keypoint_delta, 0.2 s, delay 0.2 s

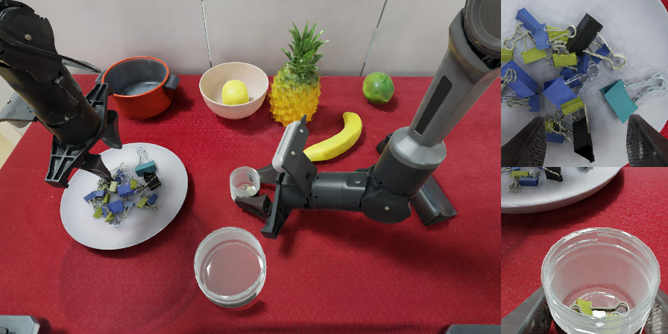R -9 433 267, -84 44 31, 35 1 94, 51. L -234 358 282, 1 99 12, 13 -12 98, 46. Camera 458, -1 81 59, 100 1 0

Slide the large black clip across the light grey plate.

R500500500501500504498500495 L533501514494509462504493481
